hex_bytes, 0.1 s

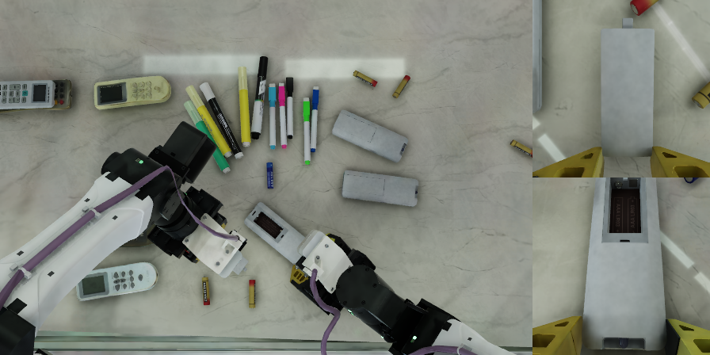R 57 832 35, -58 67 47, 64 1 77, 44. L -101 808 63, 29 93 -25, -60 -3 -80, 25. Camera 847, -1 98 20, 100 1 0

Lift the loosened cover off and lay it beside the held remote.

800800800800800800A2C7E880E83D7EB8037FFC54
